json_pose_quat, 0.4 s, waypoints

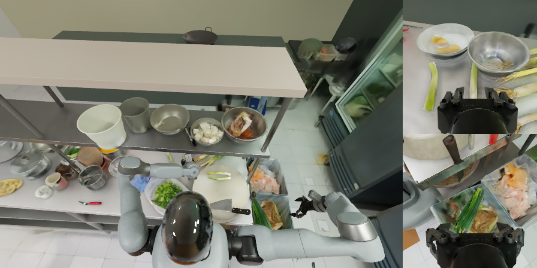R 269 -585 97, 20 32 -93, 84 -55 -1, 100. L 600 107 63, 69 22 -69, 29 -96 -2, 47. Camera -116 -41 1249, 63 3 -77, 5 -100 0
{"right": {"position": [0.269, -0.585, 0.097], "rotation": [0.094, -0.864, -0.466, -0.166], "gripper": 0.100}, "left": {"position": [0.600, 0.107, 0.063], "rotation": [0.065, -0.911, -0.130, -0.385], "gripper": 0.047}}

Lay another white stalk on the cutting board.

{"right": {"rotation": [0.095, -0.864, -0.466, -0.167], "gripper": 0.101}, "left": {"position": [0.631, 0.120, 0.008], "rotation": [0.053, -0.913, -0.115, -0.387]}}
